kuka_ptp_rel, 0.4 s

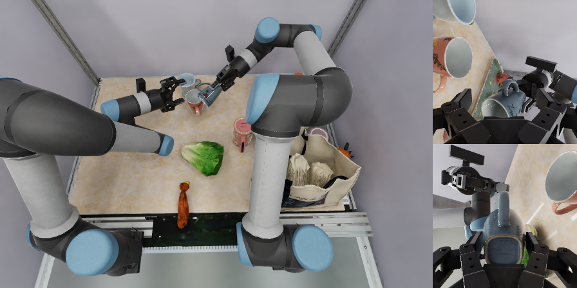R joints -185 -46 63 -43 -46 -78, 580 -45 205, -58 75 -31, 28 -17 -94, 55. L joints -202 -60 125 -225 -122 -82, 566 80 215, 54 -78 -30, 21 -22 95, 85. Camera -7 -45 909, 44 0 -90, -2 -100 -1

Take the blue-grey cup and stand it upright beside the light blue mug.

R: PTP_REL {A1 0.37, A2 3.05, A3 -1.98, A4 15.26, A5 5.93, A6 -8.05}
R: GRIP(15.8)
L: PTP_REL {A1 -0.29, A2 5.51, A3 -1.27, A4 -17.10, A5 -2.93, A6 -5.25}
L: GRIP(85.0)
